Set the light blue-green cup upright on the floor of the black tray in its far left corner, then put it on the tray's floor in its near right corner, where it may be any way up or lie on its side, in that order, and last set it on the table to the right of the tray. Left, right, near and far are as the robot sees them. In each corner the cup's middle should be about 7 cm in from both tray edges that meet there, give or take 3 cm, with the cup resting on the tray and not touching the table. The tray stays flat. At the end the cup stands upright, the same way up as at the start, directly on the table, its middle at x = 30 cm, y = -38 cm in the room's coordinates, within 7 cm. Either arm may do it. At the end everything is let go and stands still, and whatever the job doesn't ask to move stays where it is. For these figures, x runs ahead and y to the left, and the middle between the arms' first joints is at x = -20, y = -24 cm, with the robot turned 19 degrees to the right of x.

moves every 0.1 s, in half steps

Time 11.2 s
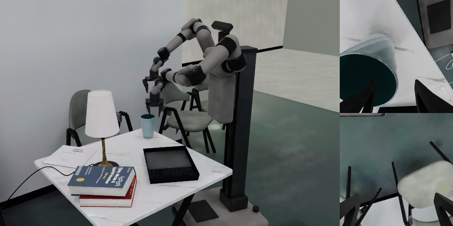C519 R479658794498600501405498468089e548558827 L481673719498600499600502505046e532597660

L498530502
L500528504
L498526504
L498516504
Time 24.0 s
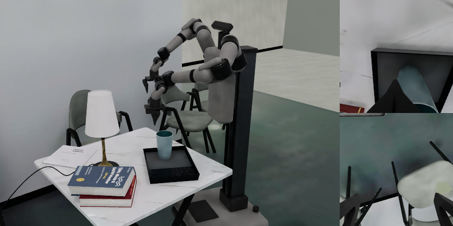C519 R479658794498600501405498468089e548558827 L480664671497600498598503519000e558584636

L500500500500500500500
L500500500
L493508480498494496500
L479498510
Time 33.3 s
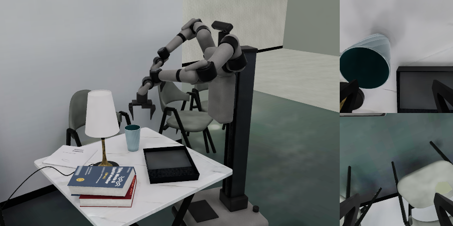C519 R479658794498600501405498468089e548558827 L466661682497600499599503512089e544588645

L520464497
L514484495
L506494498
L504498498
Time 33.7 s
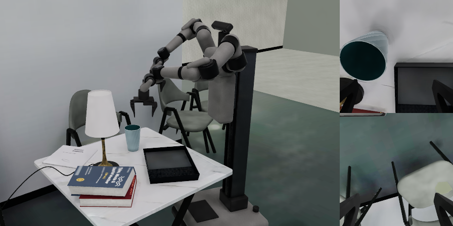C519 R479658794498600501405498468089e548558827 L468658682496600499599504513089e545585644

hold
hold
hold
hold
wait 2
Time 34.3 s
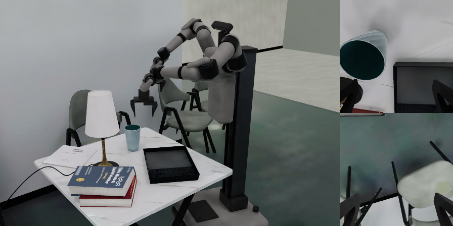C519 R479658794498600501405498468089e548558827 L468657682497600499599503513089e545585644

hold
hold
hold
hold
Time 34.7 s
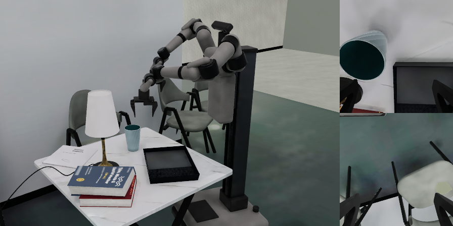C519 R479658794498600501405498468089e548558827 L468657682497600499599503513089e546585644

hold
hold
hold
hold
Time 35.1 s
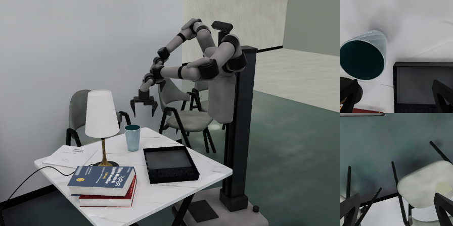C519 R479658794498600501405498468089e548558827 L468657682497600499599503513089e546585644

hold
hold
hold
hold
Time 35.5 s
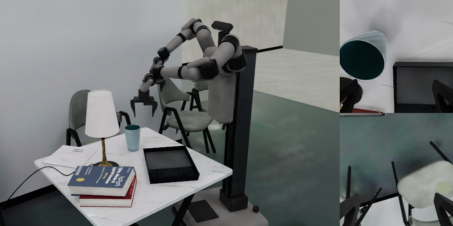C519 R479658794498600501405498468089e548558827 L468657682497600499599503513089e546585644

done
